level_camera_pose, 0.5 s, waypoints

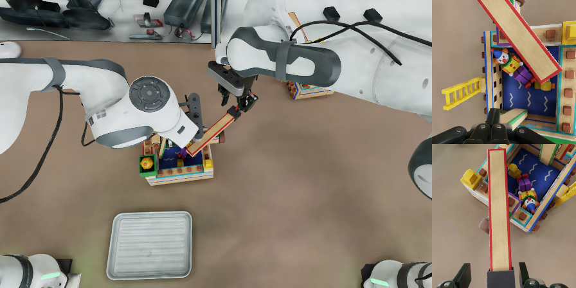R 52 709 489, -20 96 -20, -70 0 71, 57. L -131 714 408, -4 95 31, 12 32 -94, 0. Camera 904, 0 89 45, 100 -1 0
R513677372480596480430500571057 L467679352496595531512532406000

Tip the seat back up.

R513677373483597481428501570058 L466678353495594534513534407000
